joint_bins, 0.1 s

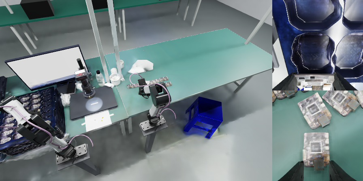R joints -3 80 30 -9 16 23, 294 -370 50, 48 -29 -83, -51 -86 1, 26. L joints 34 86 83 -93 7 -57, 196 419 212, -2 -15 -99, 100 2 -2, 36. Camera -377 -16 1021, 58 -23 -78, -37 -93 0

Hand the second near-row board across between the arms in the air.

128 128 128 128 128 128 78 128 127 127 129 128 128 86
